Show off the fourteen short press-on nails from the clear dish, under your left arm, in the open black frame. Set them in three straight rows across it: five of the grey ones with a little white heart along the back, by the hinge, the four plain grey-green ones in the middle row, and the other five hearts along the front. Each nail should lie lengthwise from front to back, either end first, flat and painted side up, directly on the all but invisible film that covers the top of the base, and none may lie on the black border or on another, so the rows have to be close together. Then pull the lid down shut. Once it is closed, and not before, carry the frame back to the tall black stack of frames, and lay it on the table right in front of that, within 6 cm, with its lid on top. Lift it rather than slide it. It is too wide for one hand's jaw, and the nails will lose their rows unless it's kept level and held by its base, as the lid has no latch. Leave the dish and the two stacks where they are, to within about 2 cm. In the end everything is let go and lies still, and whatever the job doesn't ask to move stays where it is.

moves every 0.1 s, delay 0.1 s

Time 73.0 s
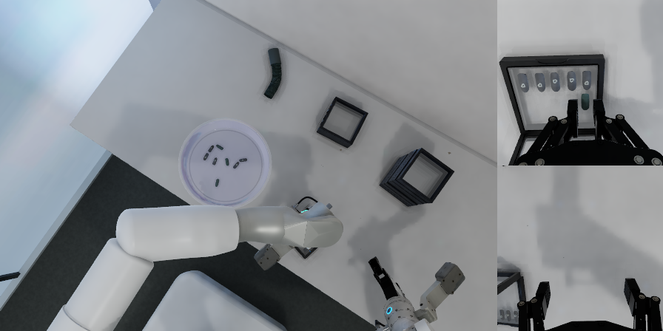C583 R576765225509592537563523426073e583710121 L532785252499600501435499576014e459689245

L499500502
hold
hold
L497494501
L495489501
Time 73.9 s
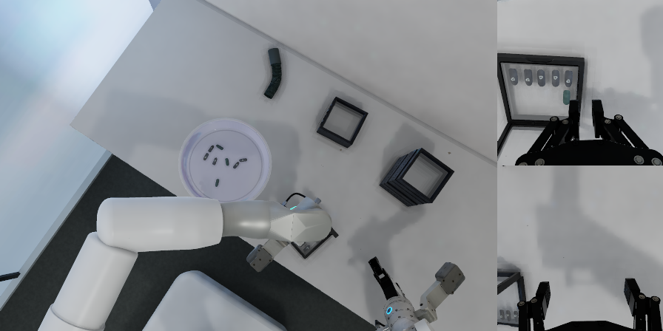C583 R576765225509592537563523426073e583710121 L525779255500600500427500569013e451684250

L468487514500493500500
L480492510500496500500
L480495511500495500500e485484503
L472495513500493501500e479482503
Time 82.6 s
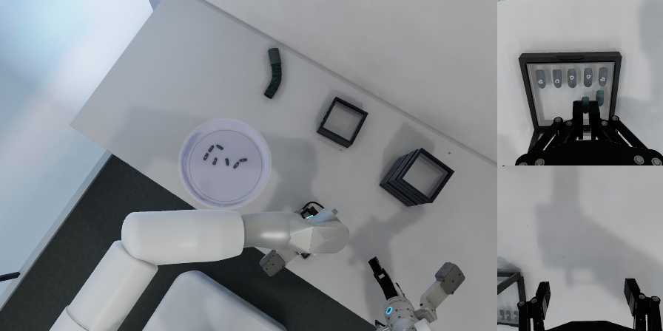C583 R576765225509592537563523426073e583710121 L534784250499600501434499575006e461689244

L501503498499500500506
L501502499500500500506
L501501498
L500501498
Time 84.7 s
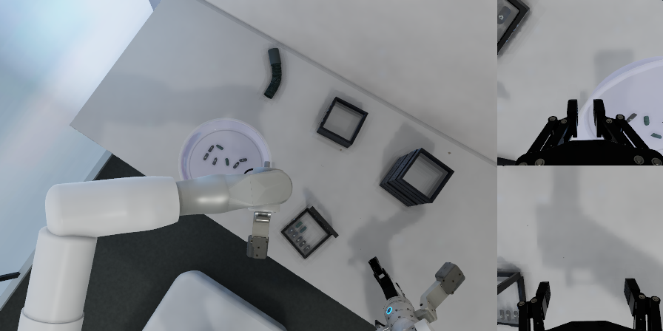C583 R576765225509592537563523426073e583710121 L507773269499600500400499506016e435676255

L477496527501481500500
L477497527500480500500
L477498526500480500500
L478500527501481500500
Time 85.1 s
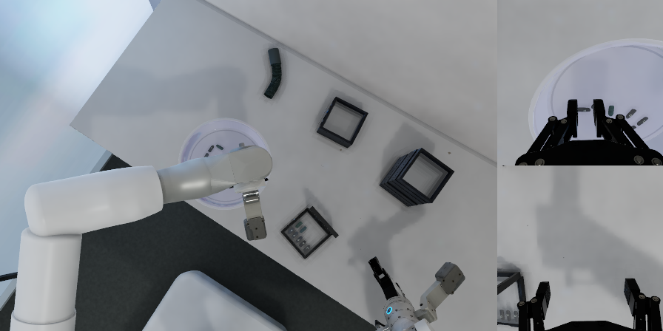C583 R576765225509592537563523426073e583710121 L499772278499600499402499479016e430674255

L478502527500481500500
L478504526500480500500
L478506525500480501500e493503501
L480509525500480500500e496505501
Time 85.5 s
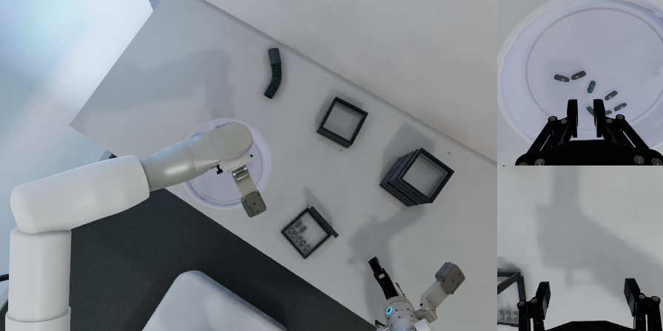C583 R576765225509592537563523426073e583710121 L491773288500600500412499452016e425675256

L483510525500482500500
L487508515500489500500
L491510510500490501500
L493512510500489500500
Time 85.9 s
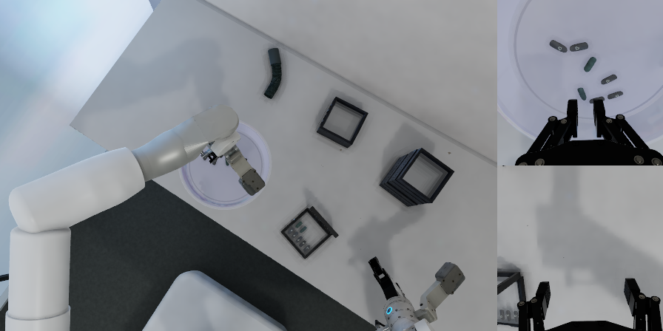C583 R576765225509592537563523426073e583710121 L485776296499600500424499435016e424677257

L494512509500490500500
L495509507500492500500
L497505505500495500500
L500505502500495500500
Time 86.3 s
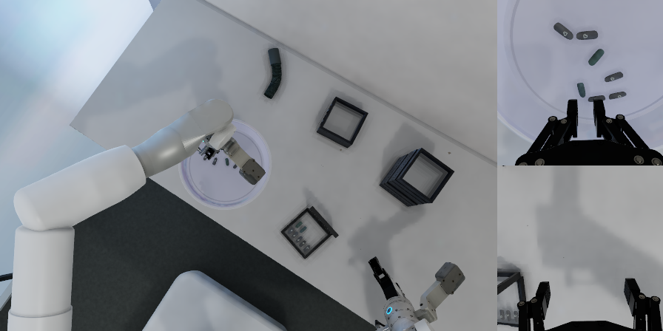C583 R576765225509592537563523426073e583710121 L483781299499600500433499426016e425680257

L501506501500494499500
L500507501500493499500
L499507502500492500500
L499507502500492500500
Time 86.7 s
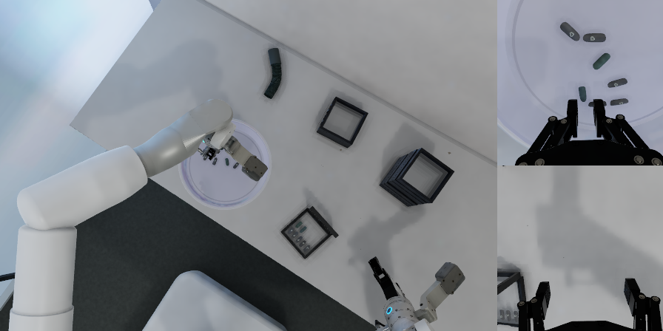C583 R576765225509592537563523426073e583710121 L483783300499600499440499420016e425682257

L500505501500495500500
L501502501
hold
hold
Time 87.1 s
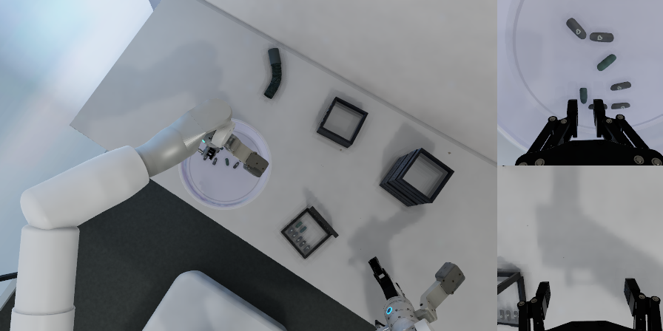C583 R576765225509592537563523426073e583710121 L482785300499600500445499417016e426684257

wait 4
L500505500500496500500
L501510500500493500500
L500511500500496500500
L500508500
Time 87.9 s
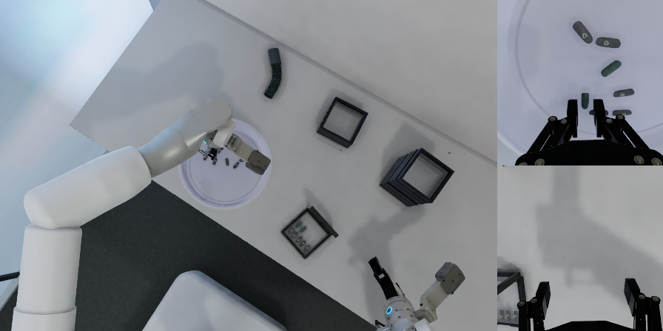C583 R576765225509592537563523426073e583710121 L483787300499600499450499414016e427685257

L499507499
L499507498
L498507498500500500492
L498506497500500500492
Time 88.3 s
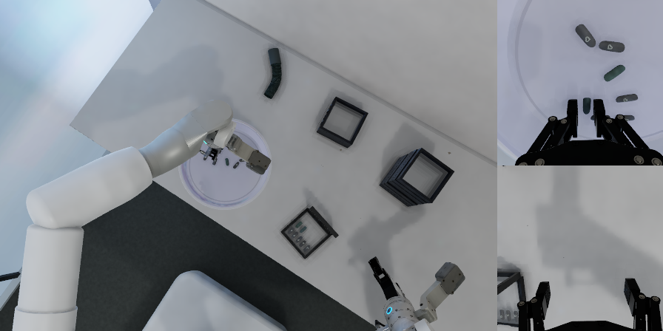C583 R576765225509592537563523426073e583710121 L483788300500600500450500413014e427686257

L497505498500500500495
L498503500
L497503499
L497503499
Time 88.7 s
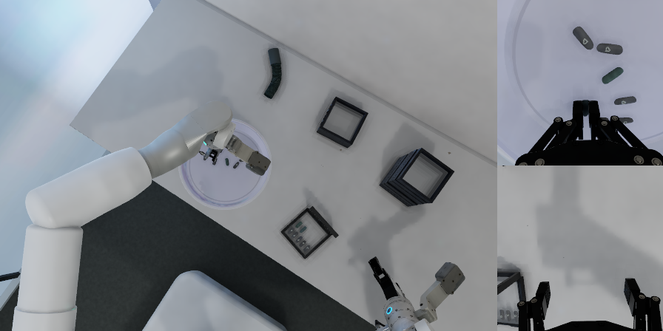C583 R576765225509592537563523426073e583710121 L483789300500600500450500413006e426686257

L498497498
L498491498
L503480494500508501500
L508473490500516500500
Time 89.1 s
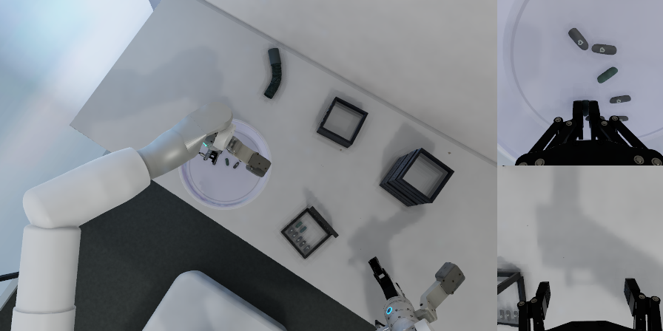C583 R576765225509592537563523426073e583710121 L483786298500600499448499415006e426684257

L515475484500520500500
L516480482500520500500
L520484478500520500500
L520486477501520500500
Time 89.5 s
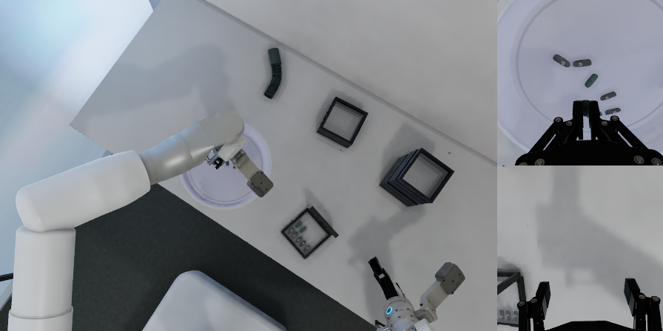C583 R576765225509592537563523426073e583710121 L489778292500600499427499432006e426678256

L521489475501520500500
L521491475500520501500
L522493475500520501500
L524493475500520500500
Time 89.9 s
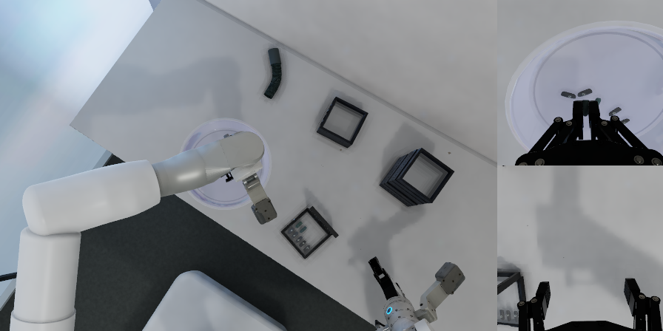C583 R576765225509592537563523426073e583710121 L498774282499600499410499456006e431674255

L523494475500520500500
L523495475500520500500
L523497475500520500500
L523497475501520500500
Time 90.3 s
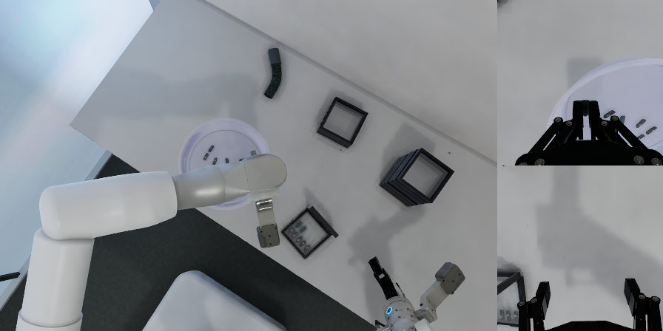C583 R576765225509592537563523426073e583710121 L507772272499600499401499484006e437673254

L523498475501520500500e522493492
L524499474500520500500e523494491
L523501477500520500500
L524502477501520500500
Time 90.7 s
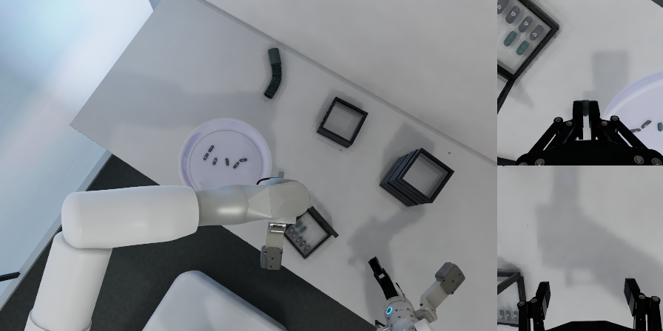C583 R576765225509592537563523426073e583710121 L516771261499600500401499513006e446671251

L524504476500519500500
L525505475500520500500
L524508477500520500500
L523509478500518500500
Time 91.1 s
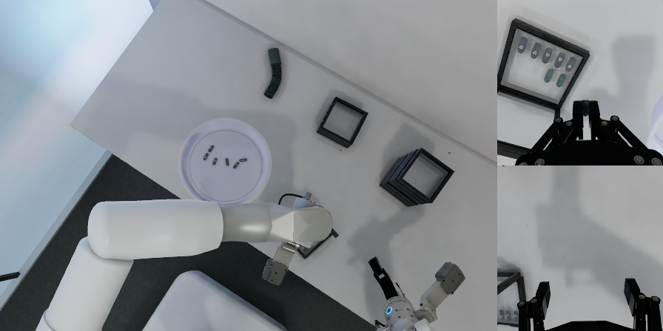C583 R576765225509592537563523426073e583710121 L526773252499600500409499541006e454673247

L515506487500511500500
L512508491500509499500
L511510493500510499500
L510511491500509500500
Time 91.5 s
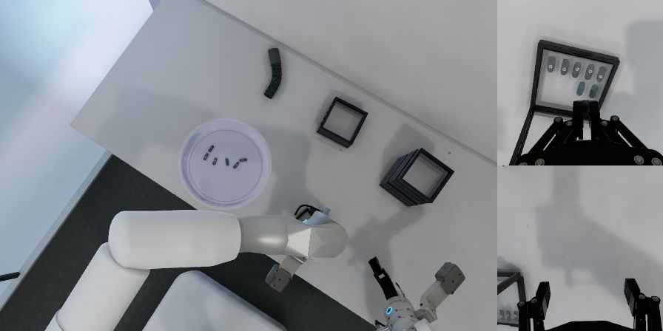C583 R576765225509592537563523426073e583710121 L533776247500600500418500557006e461676244

L508509494500507500500e506516497
L505506497500505500500e502515500
L504506498499505500500
L502506501500507500500
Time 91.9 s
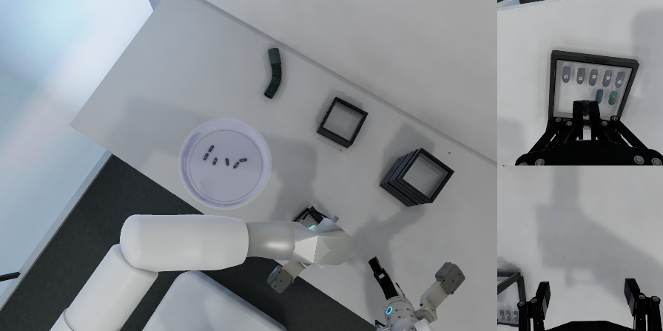C583 R576765225509592537563523426073e583710121 L536779245500600500424500565006e463681242

L503507499500507500500
L502508500500507501500
L503508501500507500500e501516500
L502505501500505500500e498515502
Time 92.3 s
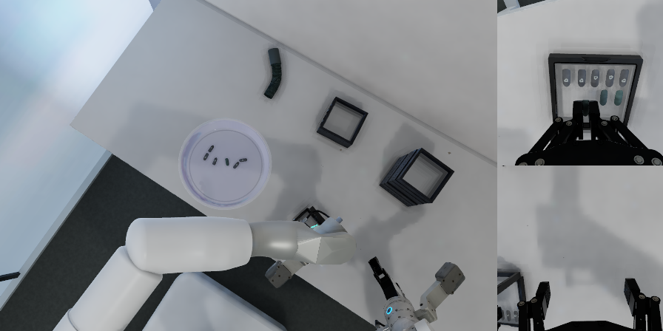C583 R576765225509592537563523426073e583710121 L537782245500600501432499573006e465684241

L500503499
hold
L499500502
L499500502
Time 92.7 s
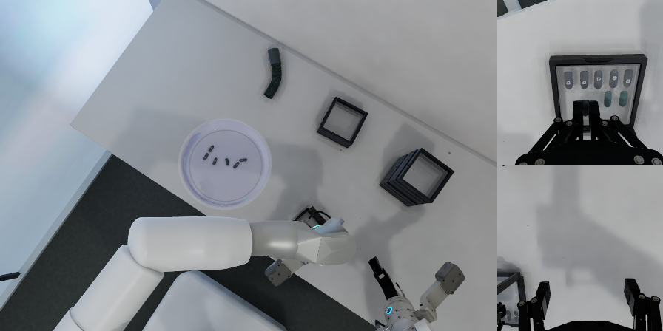C583 R576765225509592537563523426073e583710121 L537783245500600500434500575006e465687242

L499500502
L499500502
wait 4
L499503500
L499507500
L500508499
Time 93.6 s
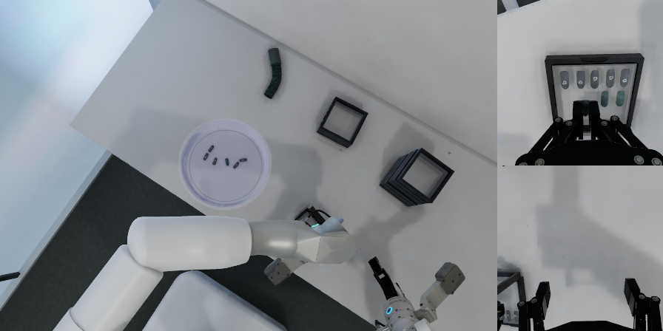C583 R576765225509592537563523426073e583710121 L537784245500600501434499575006e464687242

L500506499
L500503498500500500506e498507501
L501501498500500500506e498506501
L501501497
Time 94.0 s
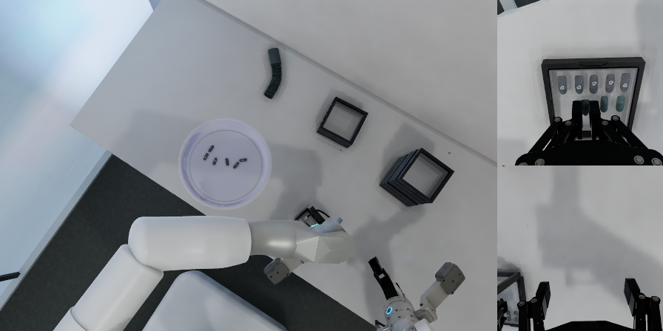C583 R576765225509592537563523426073e583710121 L537785245499600501434499575009e464689242

L500500499
hold
hold
L498494501
L496489501
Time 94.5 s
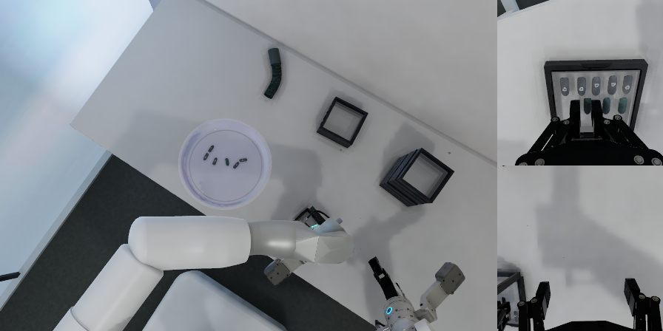C583 R576765225509592537563523426073e583710121 L537785245499600500434499575011e463689242

L488483509500492500505
L480479515500485500505
L475481522501485500500
L473485523501488500500
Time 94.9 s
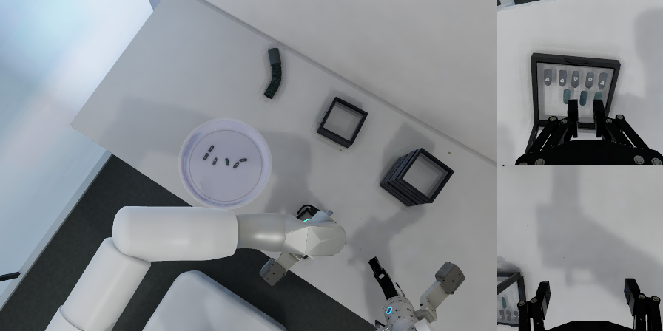C583 R576765225509592537563523426073e583710121 L531779249499600500424499565015e457685247

L473488523500489500500
L473490524500488500500
L472492525500488500500e477482508
L472493525500488500500e478480506
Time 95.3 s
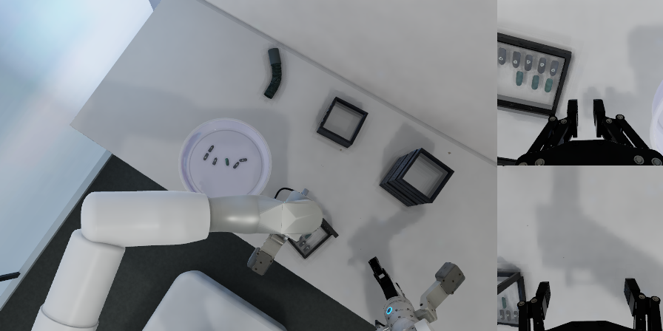C583 R576765225509592537563523426073e583710121 L520775257499600499414500551015e446680252

L472494528502488500500
L473496526501488500500
L473497525500489500500
L473498526500489500500
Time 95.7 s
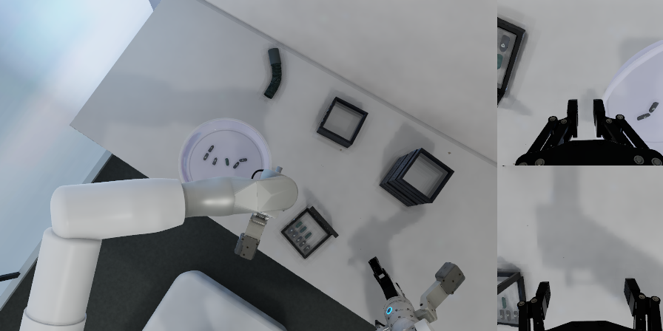C583 R576765225509592537563523426073e583710121 L509773268500600500407500535015e438675254

L473500527500488500500e484491502
L473501526500488501500e486492501
L474502529501488501500
L475506528500487500500
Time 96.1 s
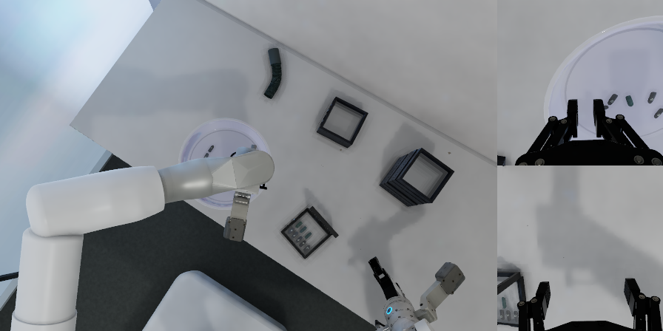C583 R576765225509592537563523426073e583710121 L499773278499600500402499520015e431674255

L476509526500488500500
L485507515500493500500
L489510510500493500500
L491513510500492500500
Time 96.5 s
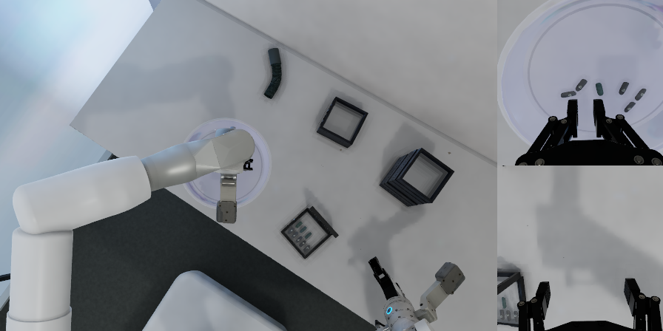C583 R576765225509592537563523426073e583710121 L491775286500600500400499506015e426675256

L489515510499492501500
L492512508499493500500
L493510507500494500500
L496506504500497500500
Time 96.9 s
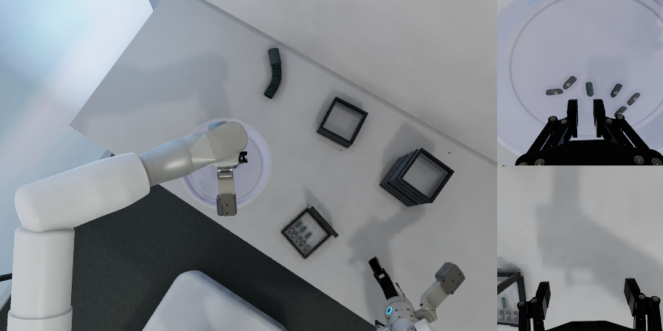C583 R576765225509592537563523426073e583710121 L488780290499600500400499495015e426678257

L498506501500496500500
L499507501500494500500
L498508500500494500500
L499508501500494500500
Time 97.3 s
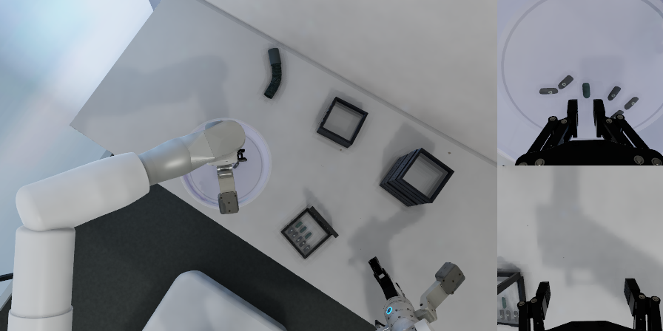C583 R576765225509592537563523426073e583710121 L487782291499600500401499488015e425679257

L499508500499493500500
L499506500500495500500
L500503499
L501501499
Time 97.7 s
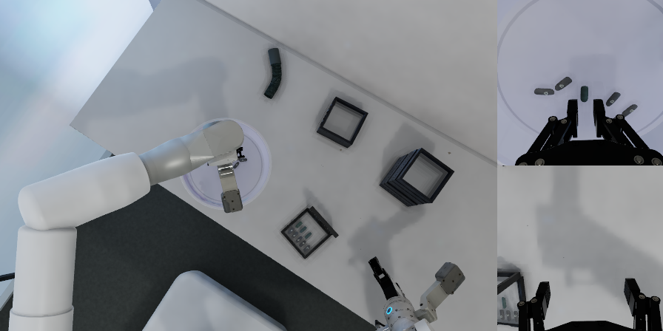C583 R576765225509592537563523426073e583710121 L487785291499600500402499480015e426681257

hold
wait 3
L501505500500501500500
L501510500500502500500
L501511499
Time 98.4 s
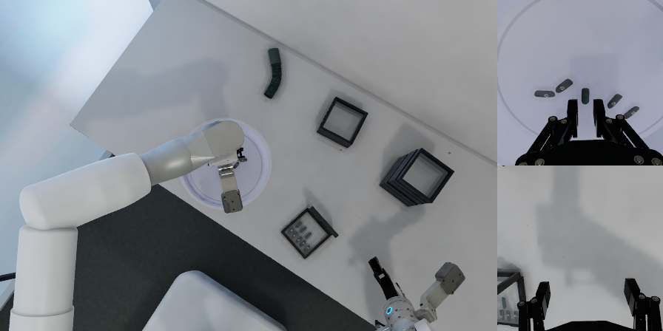C583 R576765225509592537563523426073e583710121 L487786291500600500402500481015e426682257

L500508499
L498507499
L497508499
L497507499500500501492
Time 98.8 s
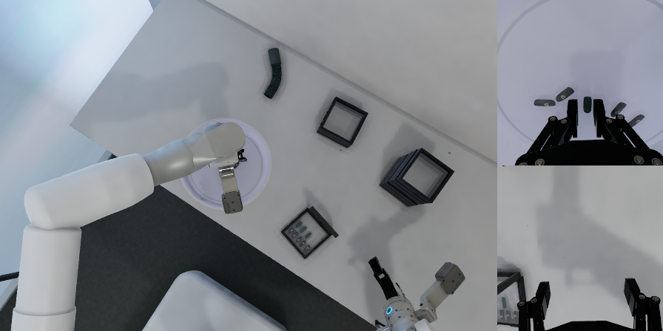C583 R576765225509592537563523426073e583710121 L487788291500600500402500482015e427683257

L497506499499500501492
L497506498e498506500
L498505497e497505500
L498505497
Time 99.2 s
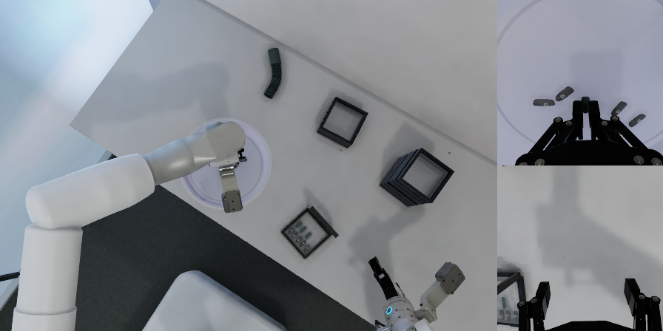C583 R576765225509592537563523426073e583710121 L487789292499600500402500482006e427684257

L497505497
L498499497
L498493496
L503480492500507500500
L508469491500513500500
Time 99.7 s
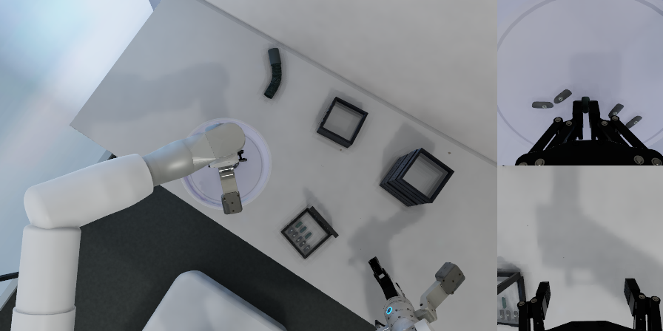C583 R576765225509592537563523426073e583710121 L487787290499600500401499484006e426683257

L519466482500515500500
L528468475501515500500
L530477471501515499500
L527486473500512499500
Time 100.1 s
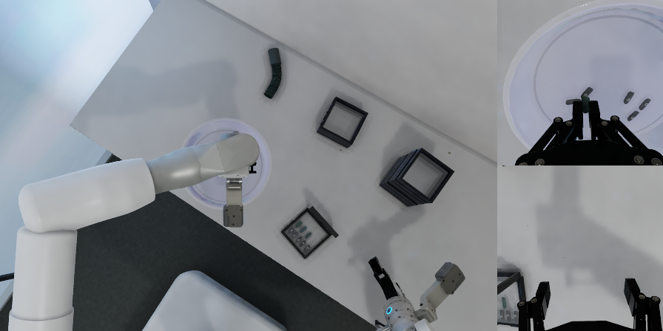C583 R576765225509592537563523426073e583710121 L495775282499600500400499505006e428676256

L524491475500510500500
L525492475500511500500e522488494
L526494474500512500500e524488493
L524495476501511501500
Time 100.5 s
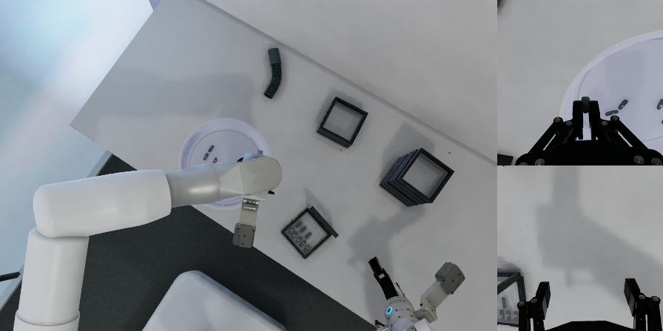C583 R576765225509592537563523426073e583710121 L505771272500600500402500520006e435673254

L524498475500511501500
L526499474500511500500
L525501475500510500500
L526502475500510500500
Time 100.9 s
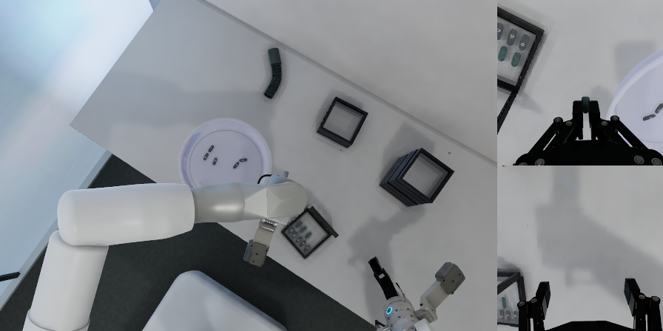C583 R576765225509592537563523426073e583710121 L515771262499600500406499535006e444672251

L527503475500511500500e527500488
L526504475500511500500e526501488
L524506477501510500500
L526509477500511500500
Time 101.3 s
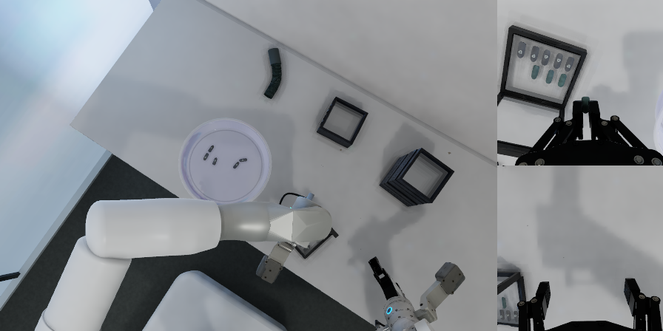C583 R576765225509592537563523426073e583710121 L526772253500600500413499549006e454673247

L526510477500511500500
L516506486500505500500
L512507489500505500500
L512510491500507500500
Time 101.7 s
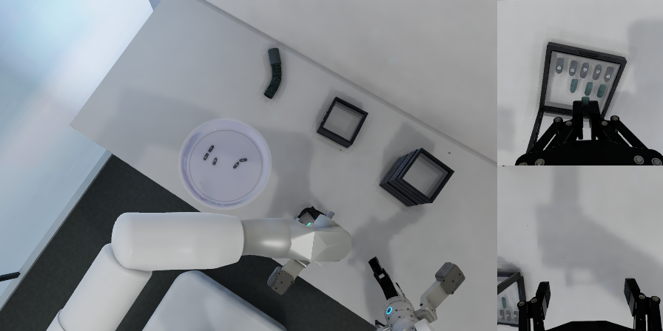C583 R576765225509592537563523426073e583710121 L534775246500600501419499559006e462677243

L513511489500507500500e511517494
L510509492500505501500e508517495
L509507492499504500500
L506505495
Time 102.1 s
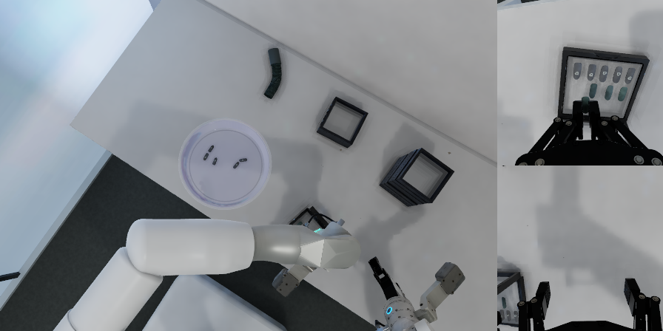C583 R576765225509592537563523426073e583710121 L539779243499600501425499566006e466682241

L503505498500504500500
L503506499500506500500
L503507499500506500500
L503507499500505501500e502513499
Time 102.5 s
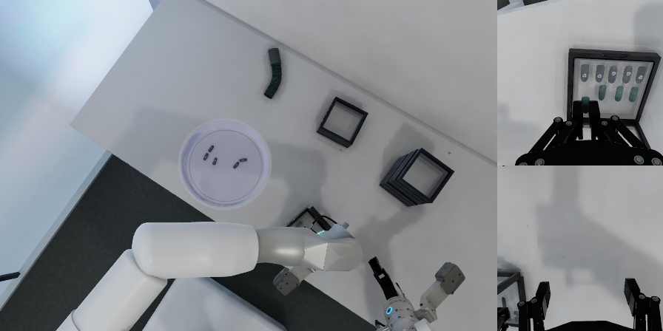C583 R576765225509592537563523426073e583710121 L540781242500600501429500571006e467684239

L502507499500505501500e501515499
L502506497499503500500
L501502498
hold
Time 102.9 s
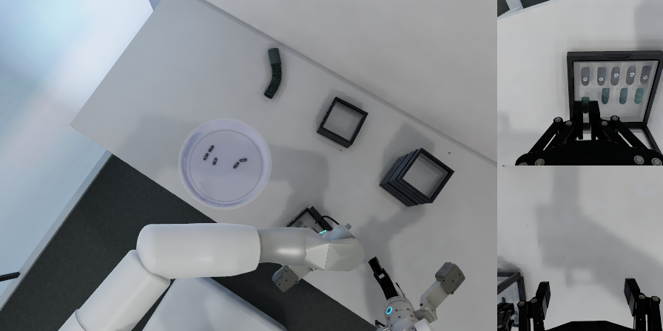C583 R576765225509592537563523426073e583710121 L541783242499600501433499575006e468688239

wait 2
L501504499
L501507499
L500507500
L499505501
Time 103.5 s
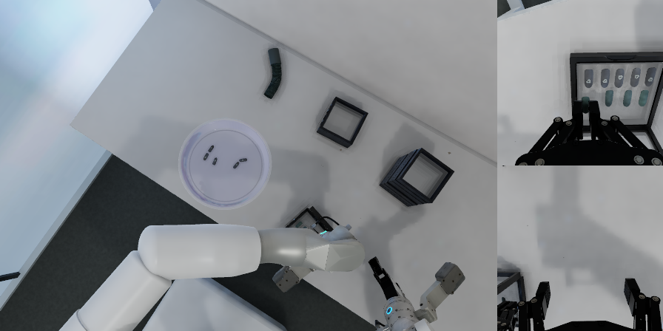C583 R576765225509592537563523426073e583710121 L541784242500600501433499575006e468689239

L499503501500500500506e497507502
L499502500500500500506e497506502
hold
hold
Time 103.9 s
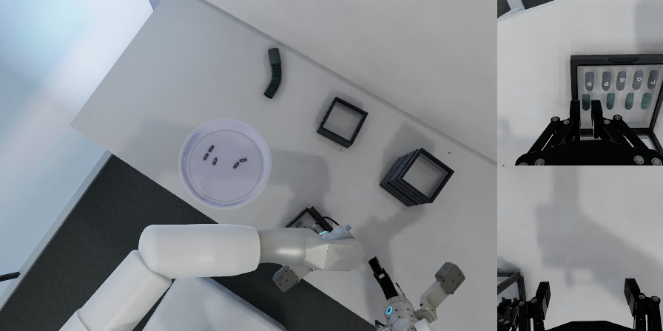C583 R576765225509592537563523426073e583710121 L542785241500600501434499575011e468691239

hold
hold
L497495501
L494489501
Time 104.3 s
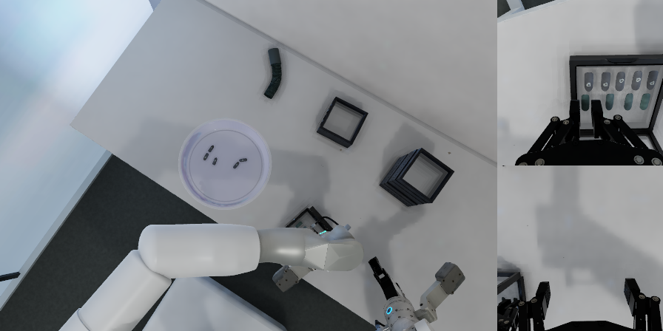C583 R576765225509592537563523426073e583710121 L541785241499600500434499575011e467690239

L487482509500499500505
L480479516500498500505
L476481523
L475485524501498499500
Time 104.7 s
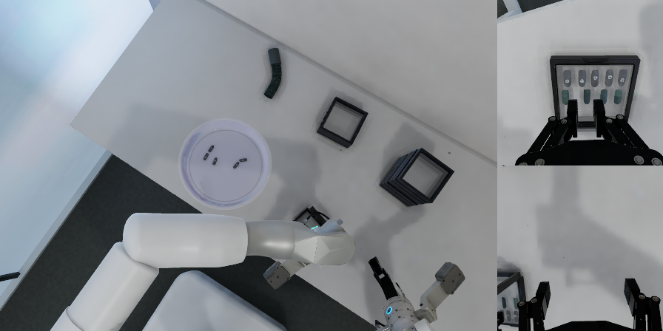C583 R576765225509592537563523426073e583710121 L535779245499600500432499574016e461686244

L475487525501497499500
L475490525
L475492527500498500500
L474493527500497500500
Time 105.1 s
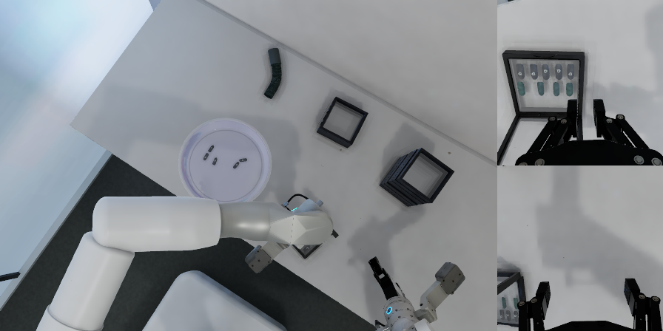C583 R576765225509592537563523426073e583710121 L525775255500600501430499572016e451681250

L475494527
L475495527500498500500e480490506
L475496527e482491505
L474497529500498501500
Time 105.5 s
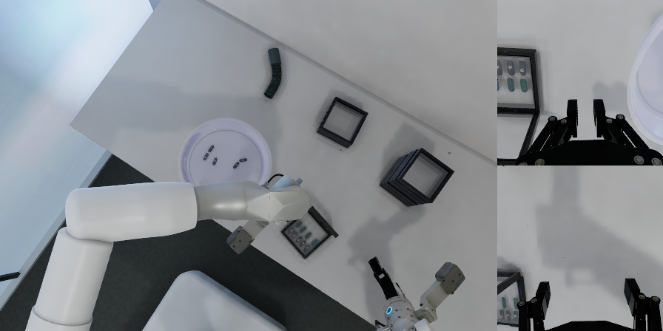C583 R576765225509592537563523426073e583710121 L515773265500600500429500570016e442679253

L474500528500497500500
L476501528501497500500
L475504527500497500500
L476506527
